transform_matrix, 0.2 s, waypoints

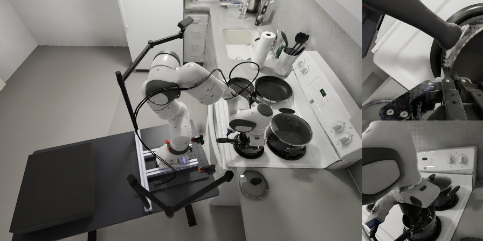R 341 -136 69, 3 3 -100, 88 47 4, 5. Camera -135 -554 1004, 15 58 -80, 97 -25 0
matrix: -0.471 0.881 0.034 0.341 0.882 0.471 0.031 -0.136 0.011 0.044 -0.999 0.069; gripper: 0.005

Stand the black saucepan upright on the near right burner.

matrix: -0.485 0.874 0.033 0.341 0.875 0.484 0.031 -0.136 0.011 0.044 -0.999 0.069; gripper: 0.000
